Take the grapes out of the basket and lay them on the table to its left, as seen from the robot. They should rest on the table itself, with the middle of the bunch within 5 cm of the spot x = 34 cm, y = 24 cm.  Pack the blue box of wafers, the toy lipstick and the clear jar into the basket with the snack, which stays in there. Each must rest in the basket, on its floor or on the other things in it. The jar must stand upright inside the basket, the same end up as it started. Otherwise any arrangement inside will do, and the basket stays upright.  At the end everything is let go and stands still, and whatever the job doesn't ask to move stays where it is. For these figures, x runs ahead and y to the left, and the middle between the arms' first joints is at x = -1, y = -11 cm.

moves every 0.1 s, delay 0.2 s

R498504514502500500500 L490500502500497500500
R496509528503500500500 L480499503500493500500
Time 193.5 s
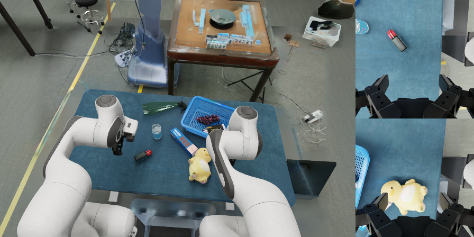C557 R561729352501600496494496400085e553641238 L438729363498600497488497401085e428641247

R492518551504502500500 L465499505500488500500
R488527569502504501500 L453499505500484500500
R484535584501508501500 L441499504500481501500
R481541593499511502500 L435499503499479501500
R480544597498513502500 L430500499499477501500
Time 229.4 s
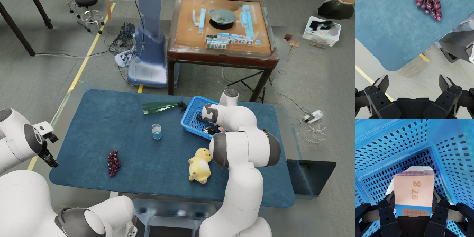C557 R570784422501600500425501433066e556655326 L362726343502600497573496431085e435638254

hold
hold
hold
hold
hold
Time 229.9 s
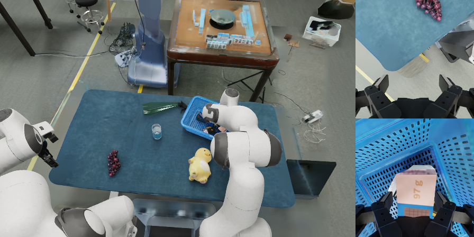C557 R570784423500600501426500433070e557655326 L362726343502600497573496431085e435638254

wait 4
R499488496498500500500
R499476492496500500500
R494454491497499500500
R489435491498498500500
R465436489500494499515
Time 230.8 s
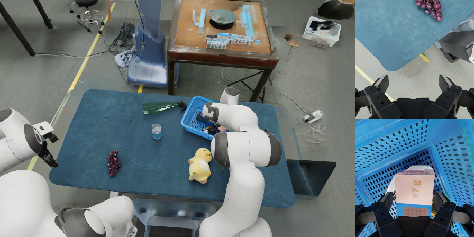C557 R570781422499600497426497433070e556654324 L362726343502600497573496431085e435638254

R442444488501491498515
R424463485502488497511
R416479484502486497500
R416491482502485497500
R419496481502485496500
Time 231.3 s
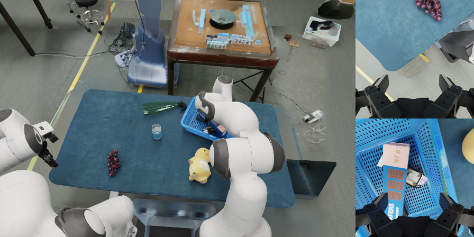C557 R548762423497600498435496424085e552648317 L362726343502600497573496431085e435638254

R422497482502485496500
R423497483503485496500
R422498486503485496500
R422499490503486497500
R420503494503487497500
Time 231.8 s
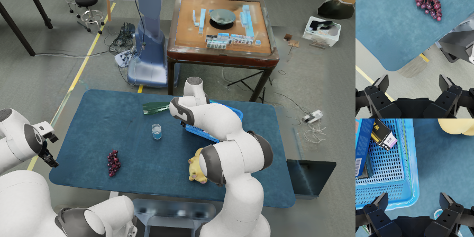C557 R513761417497600498454497411085e544648315 L362726343502600497573496431085e435638254

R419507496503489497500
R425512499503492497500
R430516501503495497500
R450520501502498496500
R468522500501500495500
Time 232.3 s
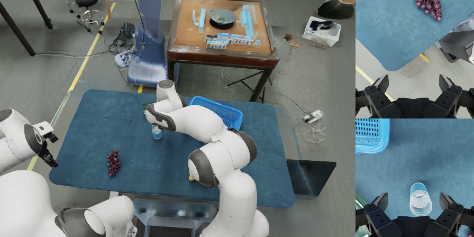C557 R480763414496600499469498405085e536652318 L362726343502600497573496431085e435638254

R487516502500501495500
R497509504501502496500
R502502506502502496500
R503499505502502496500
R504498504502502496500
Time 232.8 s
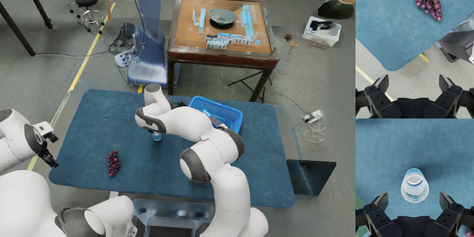C557 R471769414497600498470497405085e530657322 L362726343502600497573496431085e435638254

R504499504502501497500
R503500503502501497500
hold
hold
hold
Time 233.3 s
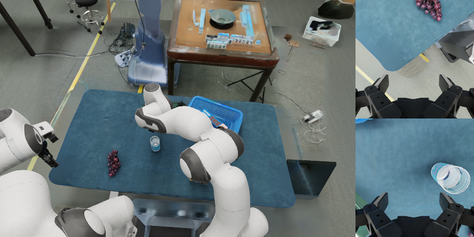C557 R473768415500600499468499405085e530657322 L362726343502600497573496431085e435638254

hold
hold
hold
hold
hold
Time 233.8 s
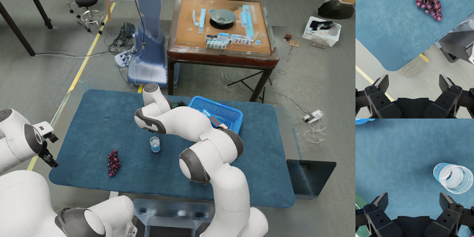C557 R473768415501600500468500405085e530657322 L362726343502600497573496431085e435638254

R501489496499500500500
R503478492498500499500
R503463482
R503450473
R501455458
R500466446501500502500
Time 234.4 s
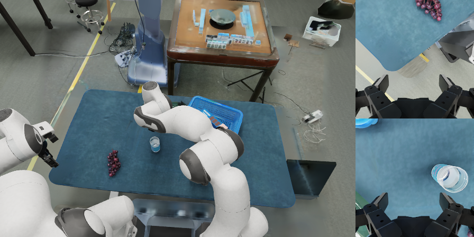C557 R473762413502600498468499405085e530655319 L362726343502600497573496431085e435638254

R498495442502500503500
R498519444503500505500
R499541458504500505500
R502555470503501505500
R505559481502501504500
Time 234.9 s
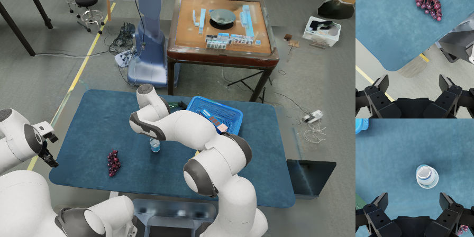C557 R469759399501600500469501405085e532649311 L362726343502600497573496431085e435638254

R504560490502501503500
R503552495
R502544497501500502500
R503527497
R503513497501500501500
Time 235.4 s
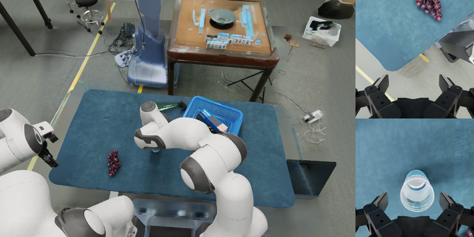C557 R470780394500600500468500405085e530651314 L362726343502600497573496431085e435638254

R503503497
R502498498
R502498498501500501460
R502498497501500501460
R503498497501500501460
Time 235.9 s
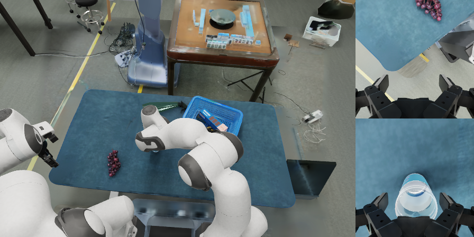C557 R471784394501600499468499405081e529653317 L362726343502600497573496431085e435638254

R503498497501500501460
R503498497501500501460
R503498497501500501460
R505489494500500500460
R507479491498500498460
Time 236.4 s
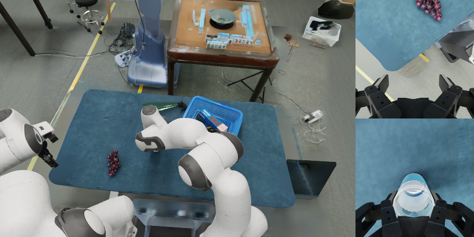C557 R471783393500600499468499405050e529653316 L362726343502600497573496431085e435638254

R507465492
R506455493497498498490
R503456496499498500490
R499462500500497501490
R498476499499497502490
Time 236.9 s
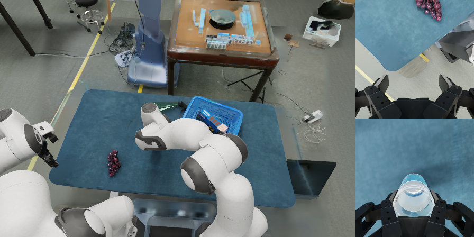C557 R472773393502600500468501405050e531649312 L362726343502600497573496431085e435638254

R500489496498497501490
R501497494497498500490
R501500493496498500490
R500500494496498500490
R499499495497498500490
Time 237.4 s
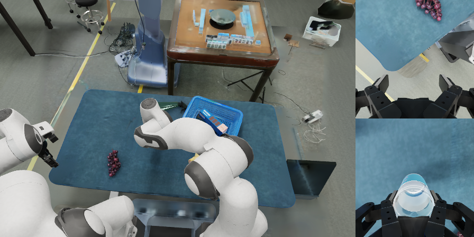C557 R472768394500600503469503405050e533647309 L362726343502600497573496431085e435638254

R499499496497499500490
R498498497
R498498499
R498497501
R498498502
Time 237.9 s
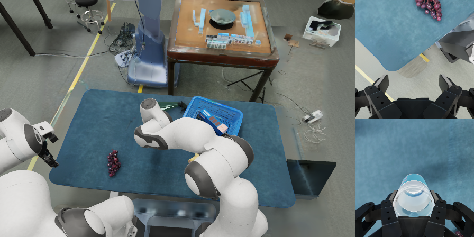C557 R472768392501600500471500404050e533647309 L362726343502600497573496431085e435638254

R498499501
hold
hold
hold
hold
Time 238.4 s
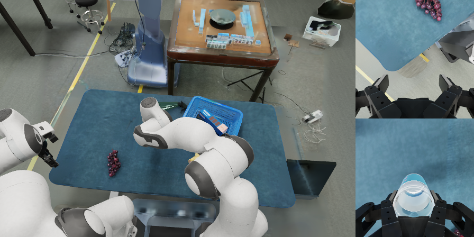C557 R472767393501600500471500404050e533646309 L362726343502600497573496431085e435638254

R503490498499500499490
R505479496498500499490
R513459500498498499490
R519442505498495499490
R534436518499490500490
R546438528500485501490
R558454538501480502490
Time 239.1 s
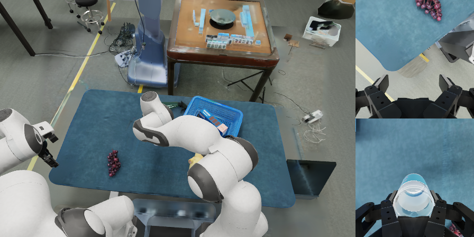C557 R476754394502600496475497403050e536644306 L362726343502600497573496431085e435638254

R565469543501477502490
R568485548501475501490
R567495551502473501490
R566503553502474501490
R564508554502474501490
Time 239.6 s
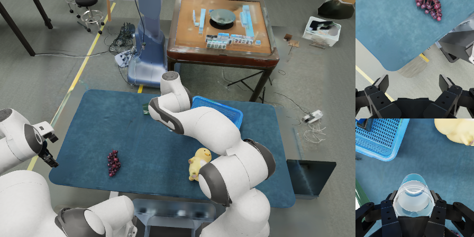C557 R501739409501600499505499400050e544642304 L362726343502600497573496431085e435638254

R563516557502477501490
R563522559503480501490
R552540554503486500490
R542556549504491500490
R522574536504495500490
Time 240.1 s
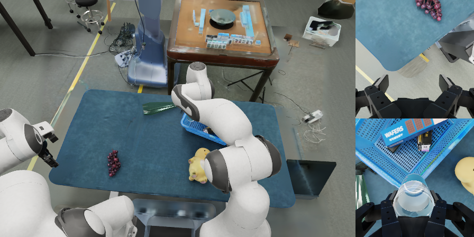C557 R528743425500600500532500405050e549645312 L362726343502600497573496431085e435638254

R508586525503497500490
R500584516
R498577510
R499559506
R500544504502500499490
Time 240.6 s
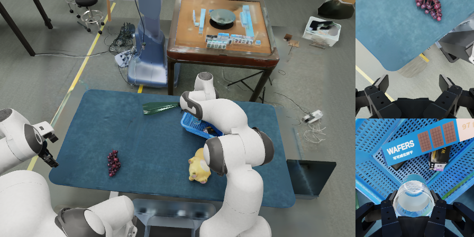C557 R534770432499600500536501407050e550654324 L362726343502600497573496431085e435638254

R501525503
R501513502502499499490
R501505503
R501503503502499499490
R501503503
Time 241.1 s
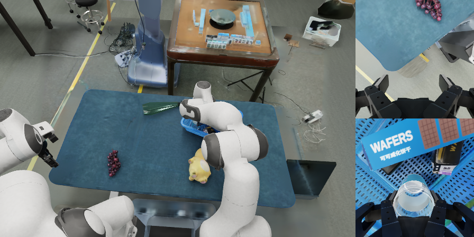C557 R534780431499600499536499407050e550659329 L362726343502600497573496431085e435638254

R501503502
R501503502
R501503502
R502503501501500498525
R502503501501500498525
R502503500501500498525
R502503500501500499518
R502503500500500499508
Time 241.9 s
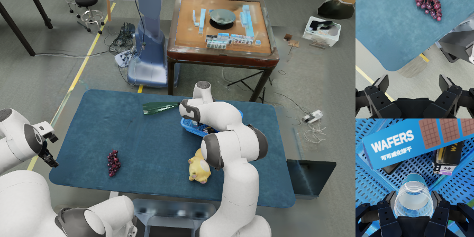C557 R534781431499600499536500407068e549659329 L362726343502600497573496431085e435638254

R502502500
R502501500
hold
hold
hold
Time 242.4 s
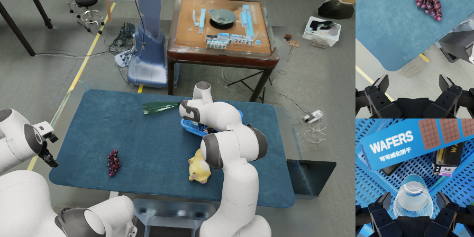C557 R535781431500600499536500407076e549659329 L362726343502600497573496431085e435638254

hold
R500488497499501500500
R501476493497501499500
R501450491497501499500
R502427489496501499500
R503416479497501500509
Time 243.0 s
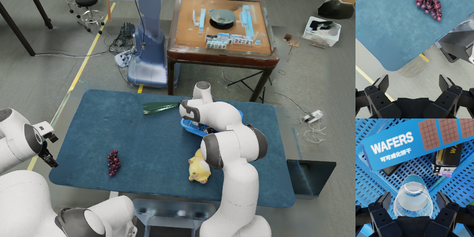C557 R535779431500600499537499407076e549657327 L362726343502600497573496431085e435638254

R504416469498500500509
R504435467500500501506
R504455466501500501500
R503477471
R502491477
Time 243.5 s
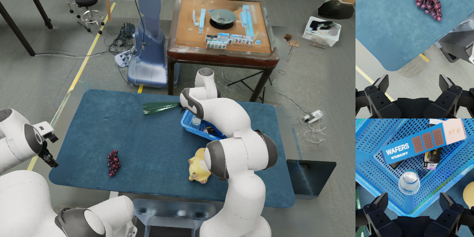C557 R536752427501600501536500407085e550648317 L362726343502600496573496431085e435638254

R501497483
R500498487
R500497490
R499496491
R499495492
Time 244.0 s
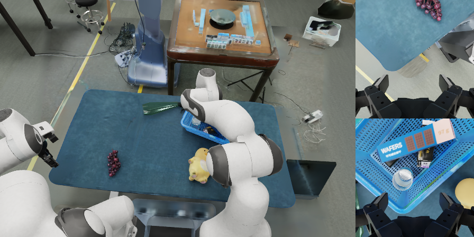C557 R536751423501600500536500407085e551645312 L362726343502600496573496431085e435638254

R499495494
R499497495
R498499497
R498500498
R498501499
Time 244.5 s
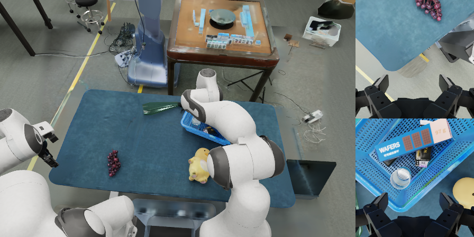C557 R537750421501600500537500407085e551644310 L362726343502600496573496431085e435638254

hold
hold
hold
hold
hold
